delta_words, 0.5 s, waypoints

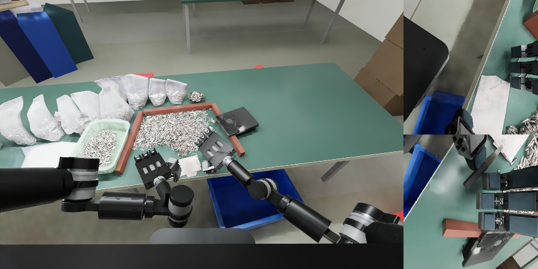R 53 766 481, 36 92 18, 1 18 -98, 10, tips -111 -72 125, -93 -90 114, -64 -102 117, -43 -122 111. L -156 769 395, 19 97 -13, -92 22 32, 105, tips -112 47 142, -152 164 132, -128 187 132, -101 204 124. Base. Camera 808, 0 77 63, 100 0 0

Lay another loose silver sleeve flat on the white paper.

R right 1 away 1 tipaway 0 close 1t499500500i500500500m500500500r500500500 L right 14 down 6 away 8 tipaway 1 close 1t500501500i500500500m500500500r499501500
